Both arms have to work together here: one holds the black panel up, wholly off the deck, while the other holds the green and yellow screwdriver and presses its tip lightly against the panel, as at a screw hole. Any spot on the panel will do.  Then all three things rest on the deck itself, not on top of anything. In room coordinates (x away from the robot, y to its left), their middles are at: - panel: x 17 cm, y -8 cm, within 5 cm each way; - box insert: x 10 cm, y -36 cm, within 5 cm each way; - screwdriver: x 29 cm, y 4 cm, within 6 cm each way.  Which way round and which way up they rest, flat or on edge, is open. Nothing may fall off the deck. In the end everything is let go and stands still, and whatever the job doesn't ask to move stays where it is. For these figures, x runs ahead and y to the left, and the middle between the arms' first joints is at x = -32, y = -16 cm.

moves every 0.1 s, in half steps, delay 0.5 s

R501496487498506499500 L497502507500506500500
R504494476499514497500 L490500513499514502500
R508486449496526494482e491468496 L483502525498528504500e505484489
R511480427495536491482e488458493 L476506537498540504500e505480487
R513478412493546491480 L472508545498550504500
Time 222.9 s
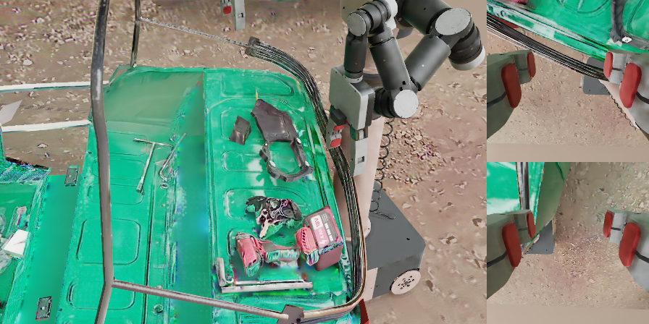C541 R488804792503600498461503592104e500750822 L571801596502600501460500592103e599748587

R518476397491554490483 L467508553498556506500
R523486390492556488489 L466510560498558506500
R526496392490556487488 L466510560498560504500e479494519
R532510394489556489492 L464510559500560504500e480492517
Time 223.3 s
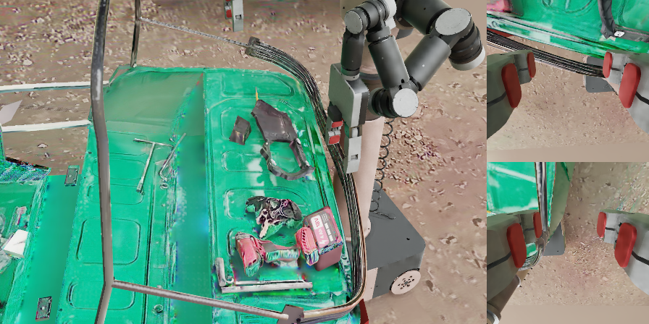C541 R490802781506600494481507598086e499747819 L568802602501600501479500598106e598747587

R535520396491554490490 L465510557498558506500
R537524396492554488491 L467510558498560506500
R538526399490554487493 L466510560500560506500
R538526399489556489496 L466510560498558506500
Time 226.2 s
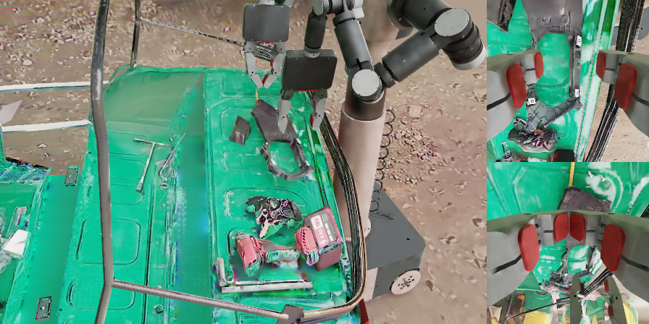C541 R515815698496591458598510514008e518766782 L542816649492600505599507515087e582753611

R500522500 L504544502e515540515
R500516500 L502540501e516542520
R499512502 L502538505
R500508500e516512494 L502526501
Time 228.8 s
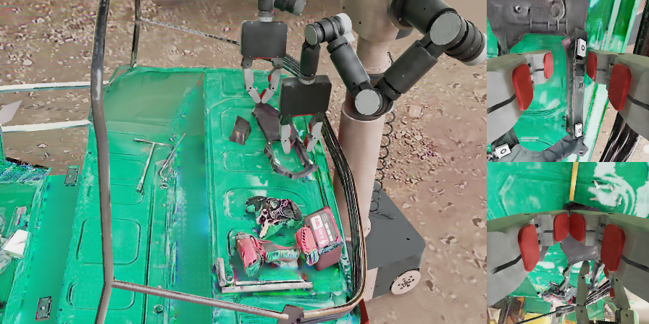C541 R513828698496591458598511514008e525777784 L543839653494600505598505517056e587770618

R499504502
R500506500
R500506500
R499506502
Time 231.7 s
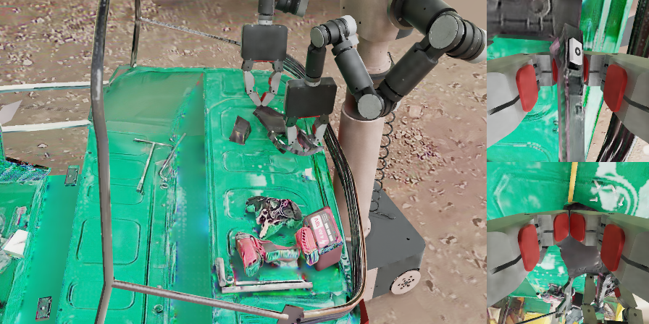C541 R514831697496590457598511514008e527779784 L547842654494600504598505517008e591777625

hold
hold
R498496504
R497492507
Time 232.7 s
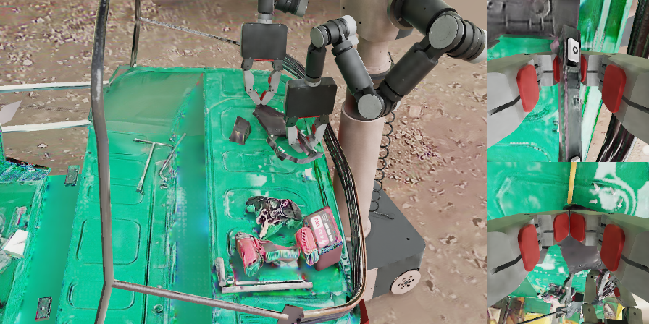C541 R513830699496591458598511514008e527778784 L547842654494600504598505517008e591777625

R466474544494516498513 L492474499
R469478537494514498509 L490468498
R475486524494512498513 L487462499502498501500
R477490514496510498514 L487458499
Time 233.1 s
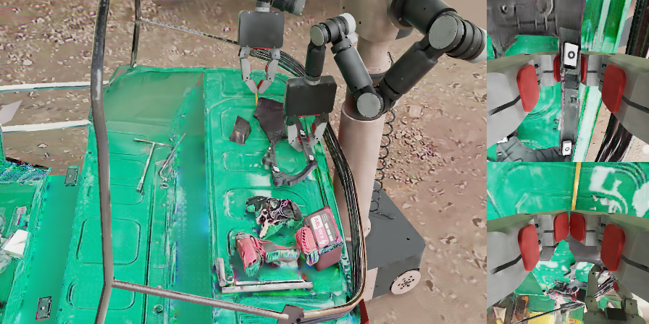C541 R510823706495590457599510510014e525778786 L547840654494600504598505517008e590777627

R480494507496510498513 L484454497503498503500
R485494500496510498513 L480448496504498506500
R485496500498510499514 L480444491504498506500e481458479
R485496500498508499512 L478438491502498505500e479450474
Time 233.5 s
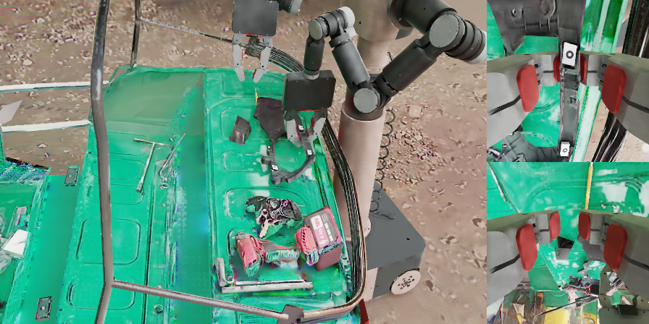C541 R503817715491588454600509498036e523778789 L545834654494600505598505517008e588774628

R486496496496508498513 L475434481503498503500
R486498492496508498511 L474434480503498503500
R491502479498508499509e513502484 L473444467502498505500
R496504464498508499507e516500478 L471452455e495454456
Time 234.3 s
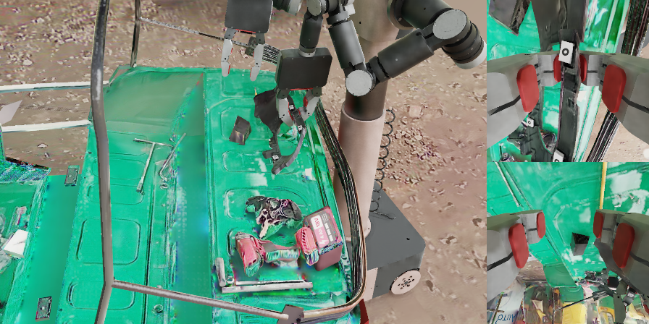C541 R496814715486586451598507484079e523778789 L537811649489599509598509520008e580757623

R510512426500504500500e499478476 L474486428501496503500
R509512428498506499505e495474476 L476488438
R506508435498504499508 L484490456501498503500
R505508446 L492494473
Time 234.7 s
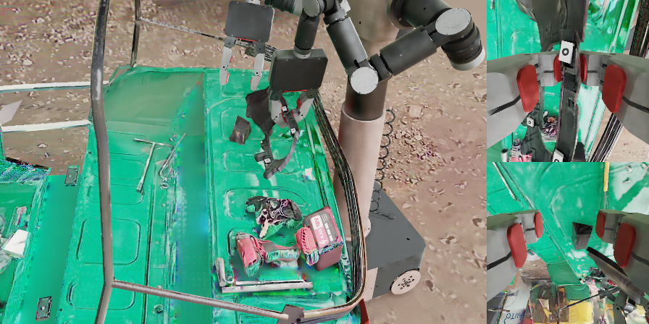C541 R496816702484585450598506479087e525777784 L530804636486598511597511521008e580748614

R505506463 L496496490
R503504477
R501502487e492490499
Re490494504
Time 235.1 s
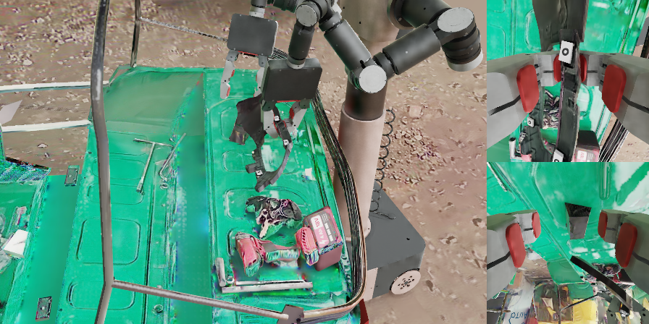C541 R498818685483585450597505476093e526773779 L525802622485598512597512522008e582742606

hold
hold
hold
hold
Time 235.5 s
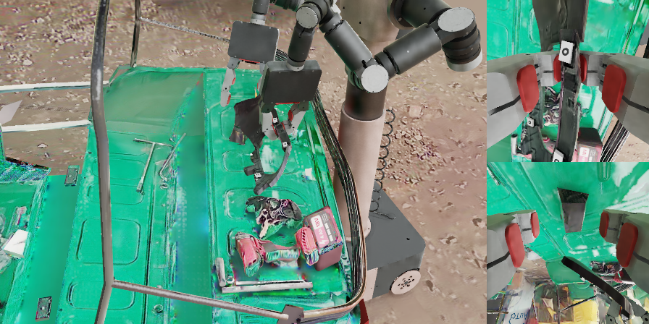C541 R499819677483585449597505475095e527770775 L524801619484598512596513523008e583741605

hold
hold
hold
hold
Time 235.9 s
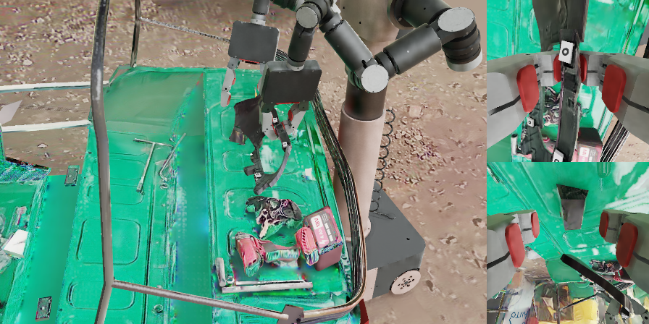C541 R499818677483584449597505475095e526769775 L524801619484598512596513523008e583741605

hold
hold
hold
hold
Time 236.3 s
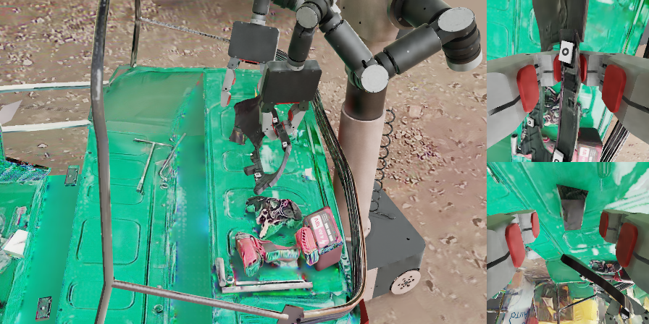C541 R499819677483584449597505475095e526769775 L524801619484598512596513523008e583741605

hold
hold
hold
hold
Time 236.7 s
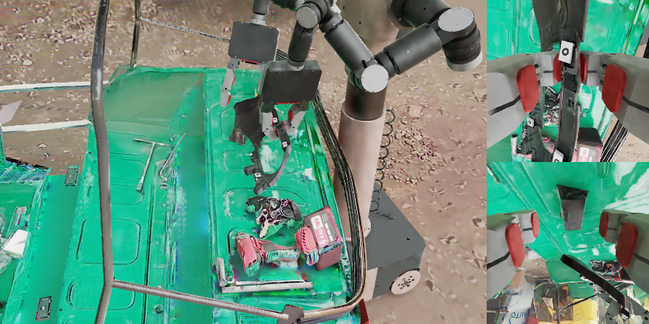C541 R499819677483584449597505475095e526769775 L524801619484598512596513523008e583741605

hold
hold
hold
hold
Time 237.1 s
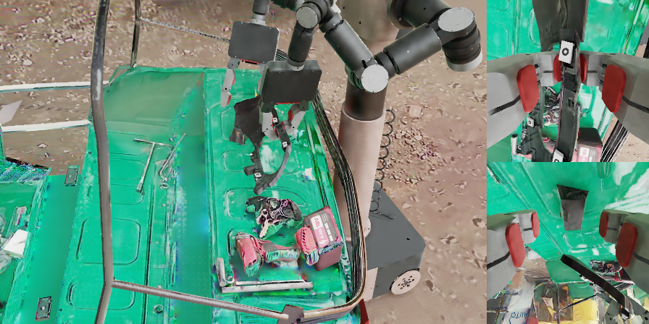C541 R499819677483584449597505475095e526769775 L524801619484598512596513523008e583741605

hold
hold
hold
hold
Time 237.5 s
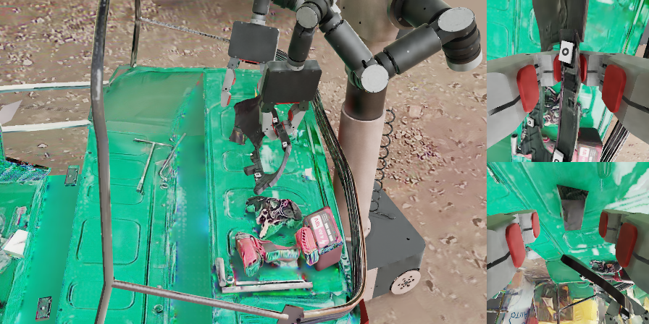C541 R499819677483584449597505475096e526769775 L524801619484598512596513523008e583741605

hold
hold
hold
hold
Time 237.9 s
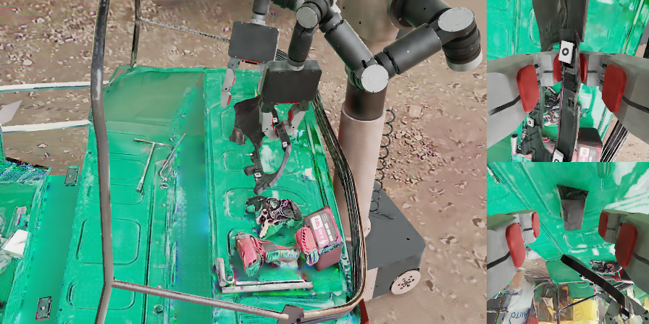C541 R499819677483584449597505475095e526769775 L524801619484598512596513523008e583741605

hold
hold
hold
hold
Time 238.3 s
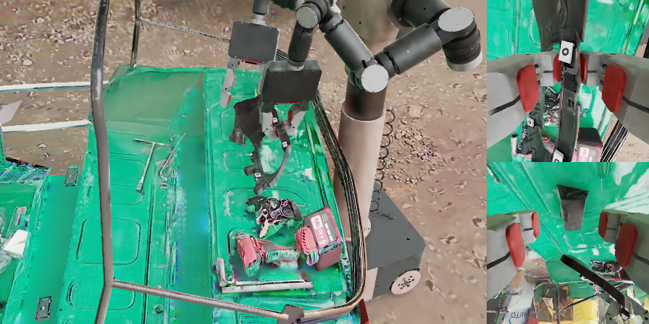C541 R499819677483584449597505475095e526769775 L524801619484598512596513523008e583741605

hold
hold
hold
hold
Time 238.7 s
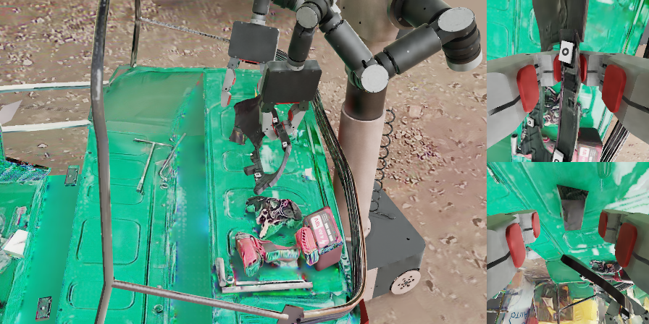C541 R499819677483584449597505475095e526769775 L524801619484598512596513523008e583741605

hold
hold
hold
hold
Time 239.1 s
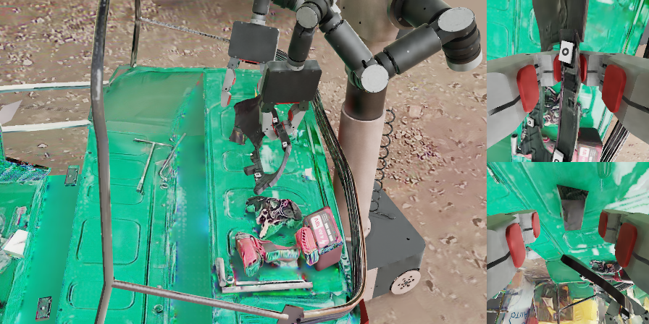C541 R499819677483584449597505475094e526769775 L524801619484598512596513523008e583741605

hold
hold
hold
hold
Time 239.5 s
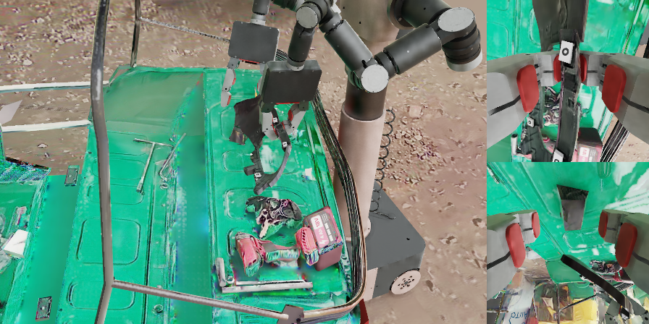C541 R499819677483584449597505475094e526769775 L524801619484598512596513523008e583741605

hold
hold
R500510496503500499500
R500518489507498499500
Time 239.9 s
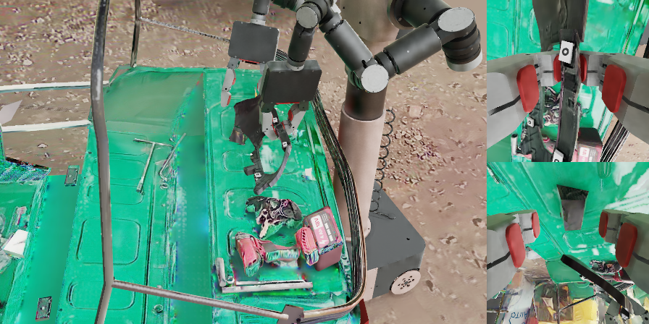C541 R499819677483584449597505475094e526769775 L524801619484598512596513523008e583741605

R499534482512496498500
R498544473512494497500
R496544472507496499500e493470486
R493546480e493484495
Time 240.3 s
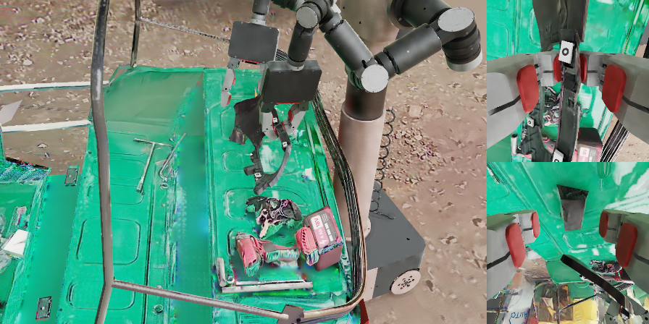C541 R499819677483585450597505475095e526768775 L524801619484598512596513523008e583741605

R494530484
R495520491
R499510497501500498460
R500504500501500498460
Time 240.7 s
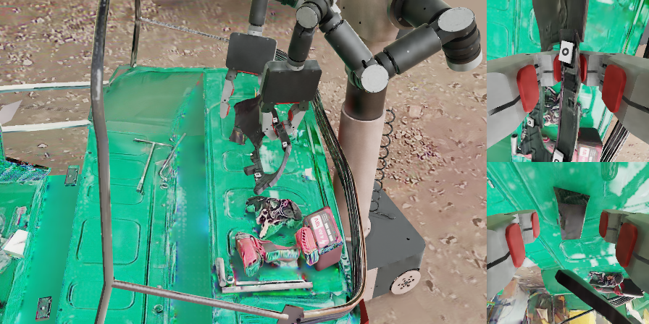C541 R499828671486588455598505479094e526763771 L524801619484598512596513523008e583741605

R500504500500500500460
R500506500500500500460
R500506500500500500470
R501504498500500500481
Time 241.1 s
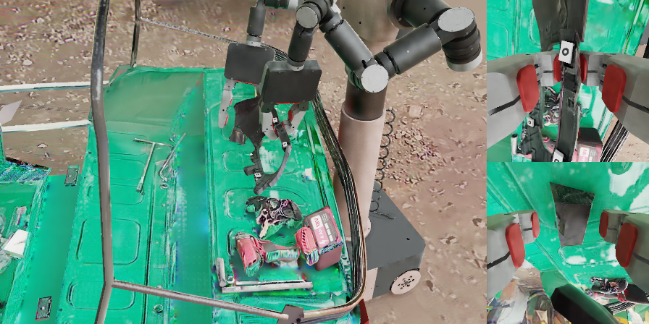C541 R497833670486589456598505479078e525761770 L524801619484598512596513523008e583741605

R500504500500500500482
R502504501500500500482
R500502500500500500482
hold
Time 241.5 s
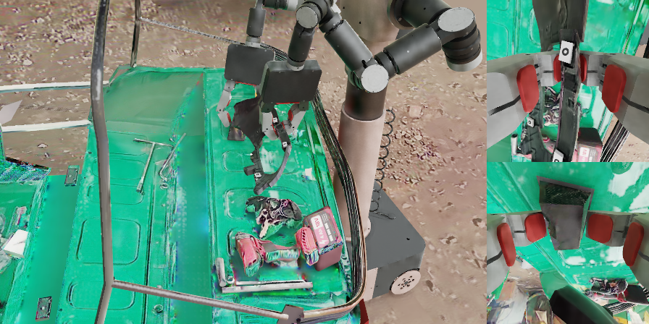C541 R497834669486589456598505479025e525761770 L524801619484598512596513523008e583741605

hold
hold
R499492502
R498486504
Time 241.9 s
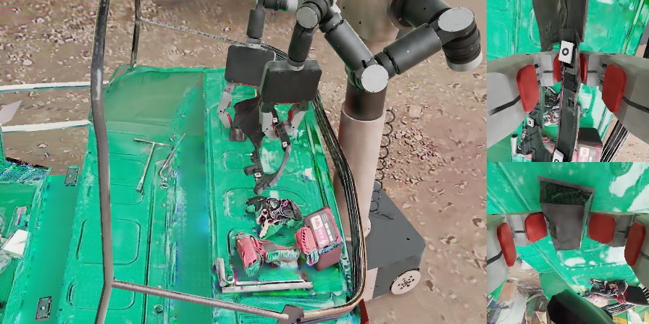C541 R498835669486589456598505479025e526761770 L524801619484598512596513523008e583741605

R496474514
R494466526500496500490
R492468549500488500490
R492470570500482500490
R486480596500476500490
R484492615500472500490
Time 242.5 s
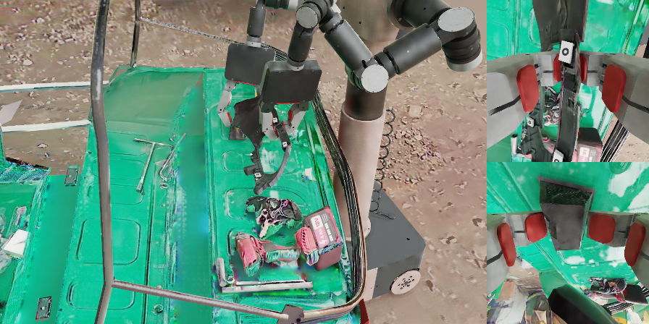C541 R498833670486589456598505480025e525761771 L524801619484598512596513523008e583741605

R479498626500472500490
R485496624500470500490
R481498622500472500490
R483500619500472500490
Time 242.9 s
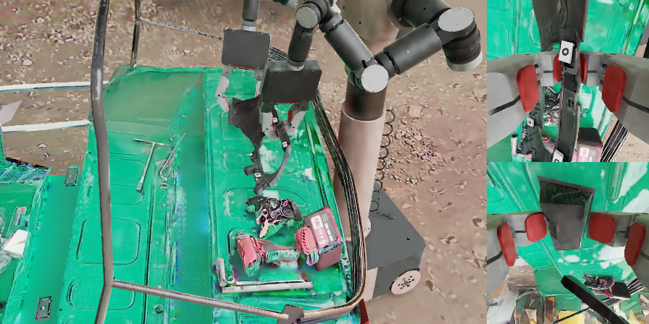C541 R496826682491589455599505491025e519764779 L524801619484598512596513523008e583741605

R483510601500478500490
R483522586500484500490
R487532562500490500490
R489538541
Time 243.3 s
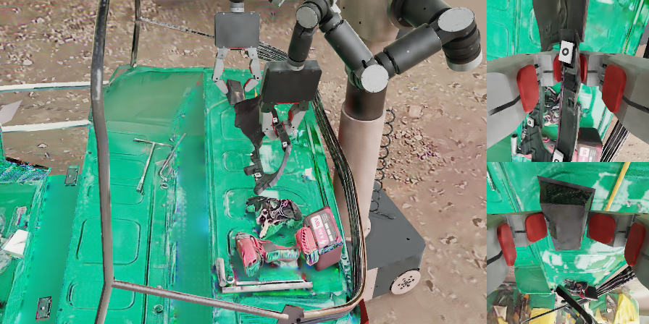C541 R494825708502589454599505515025e511769799 L524801619484598512596513523008e583741605

R494534524
R497530512
R498518504
R499510502
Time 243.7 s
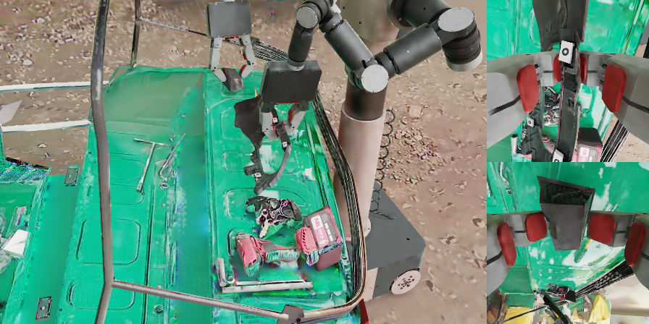C541 R490828729509589456595505531025e509771815 L524801619484598512596513523008e583741605

R500498500500498500527
R500490500500498500527
R498486499500500500540
R500484500500500500526
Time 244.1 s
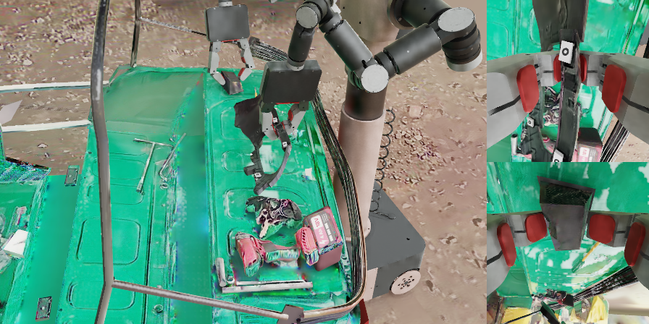C541 R490834733510589455595505532025e511774819 L524801619484598512596513523008e583741605

R500482500500500500533
R498482499500500500520
R498490499
hold
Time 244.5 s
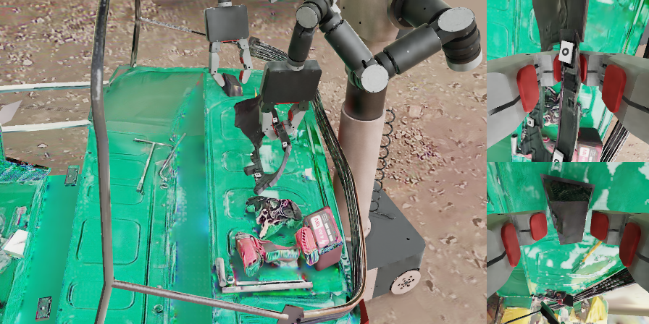C541 R489834733510589455595505532052e511774820 L524801619484598512596513523008e583741605

hold
hold
hold
hold
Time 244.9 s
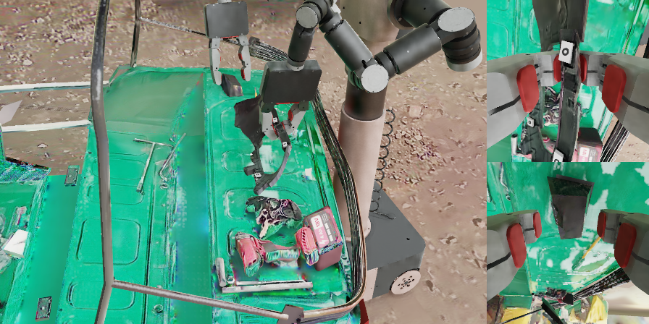C541 R489831734510589456595506532087e510772819 L524801619484598512596513523008e583741605

R500488500
R499478502
R506470492500504500500
R513464479500506500500
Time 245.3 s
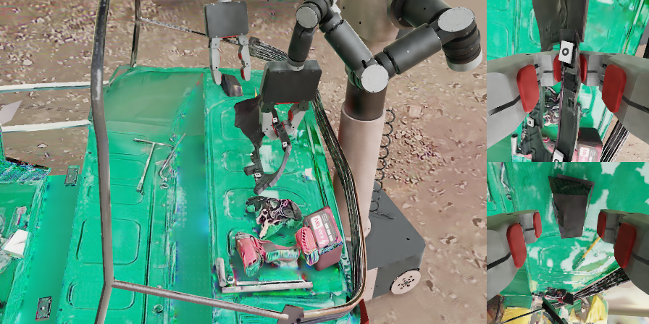C541 R489831734510589456595506532089e509772819 L524801619484598512596513523008e583741605

R532474450502510501485
R546486426504514502486
R560502408504516502487
R572512391502518501488
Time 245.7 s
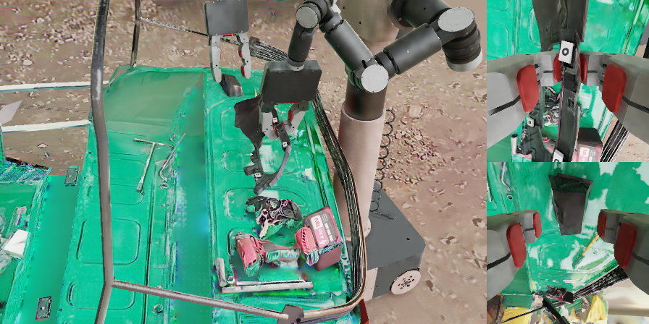C541 R489828734510589456595505531089e509770818 L524801619484598512596513523008e583741605

R565514402502516501488
R561512417504514502485
R543506440502510501500e541510433
R525504461e537512453
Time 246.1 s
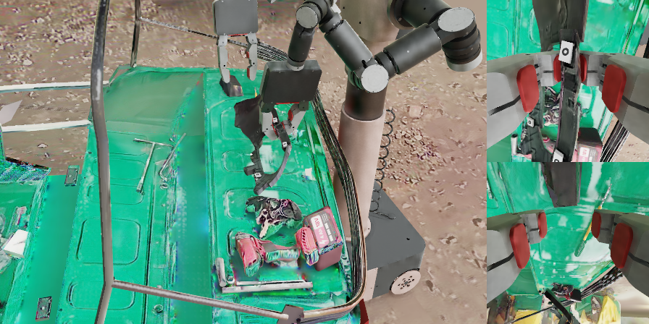C541 R498824719504590457598505519060e510770805 L524801619484598512596513523008e583741605

R517502479
R503500497
hold
hold
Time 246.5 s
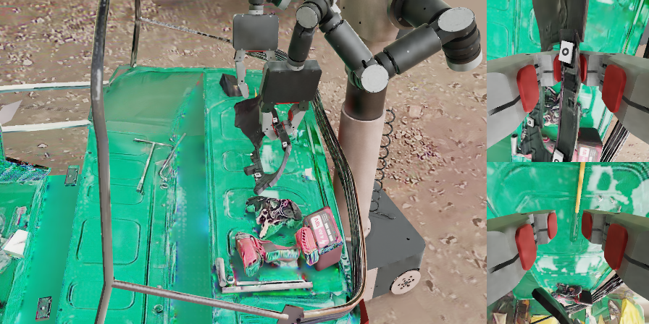C541 R509826702499591458599505509045e516771791 L524801619484598512596513523008e583741605

hold
hold
hold
hold
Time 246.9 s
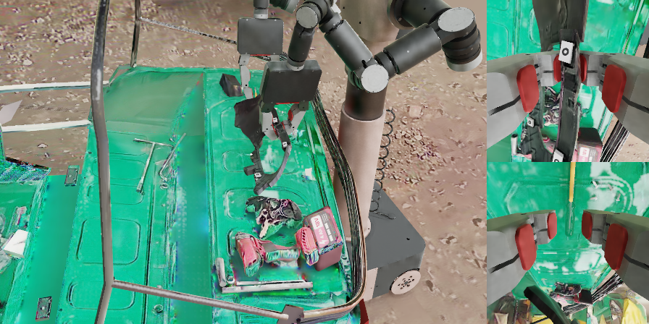C541 R512826699499591458600505508042e520773786 L524801619484598512596513523008e583741605

R500508489500502500500
R500516480
R501528477502504501500
R500540474
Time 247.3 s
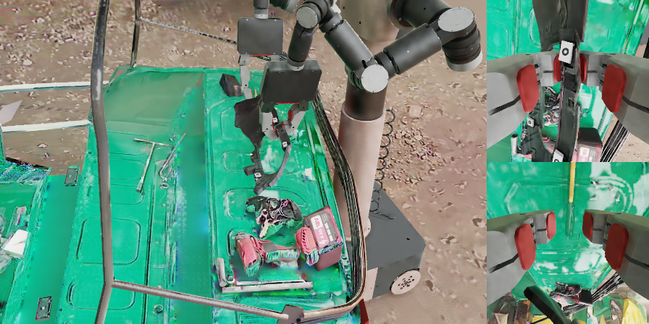C541 R512826699499591458600505508045e520773786 L524801619484598512596513523008e583741605

R503534484e524518490
R502522496e521520496
R503510499
hold
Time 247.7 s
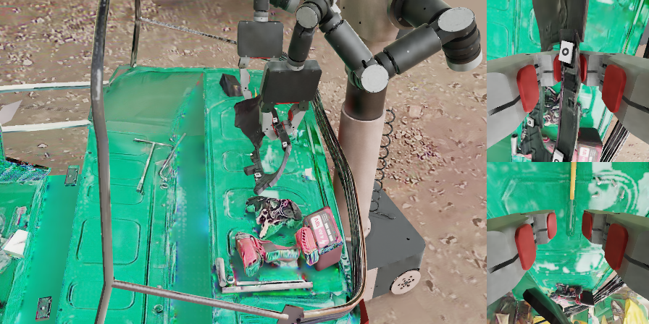C541 R511830696497591459600505506046e521774785 L524801619484598512596513523008e583741605

hold
hold
hold
hold
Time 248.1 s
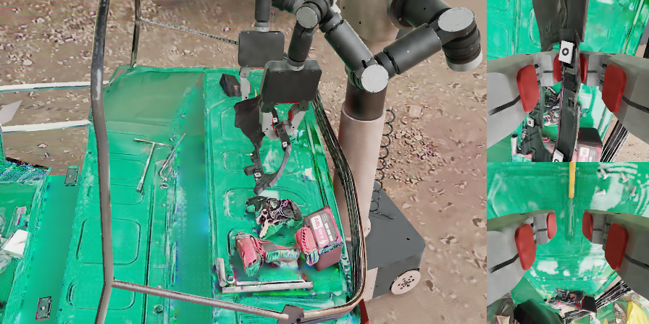C541 R512835694497591459600506506044e524776783 L524801619484598512596513523008e583741605

R500502500
R500504500
R500506500
R500506500
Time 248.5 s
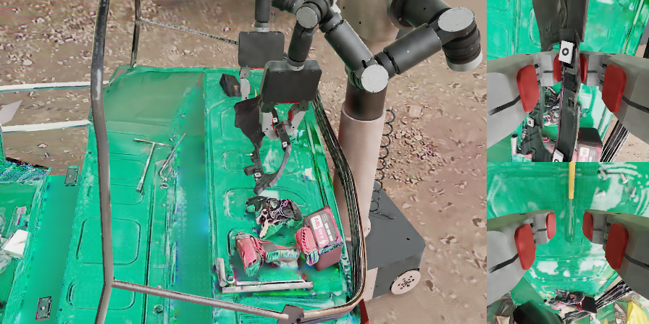C541 R512835694497591460600505506046e524776783 L524801619484598512596513523008e583741605

R500506500
R500504500e512508497
R500504500e513510495
R503504499
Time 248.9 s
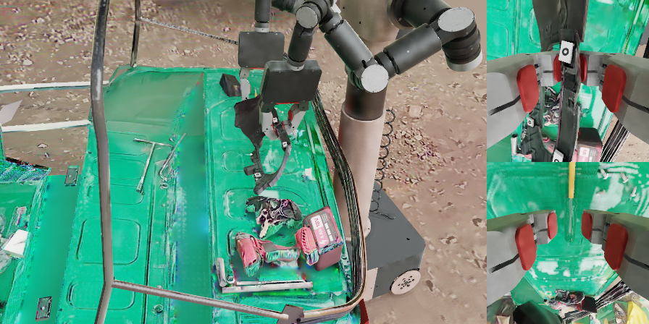C541 R512835693497591459600505506043e525776783 L524801619484598512596513523008e583741605

R502506501
R500506500
R500504500
R500500500
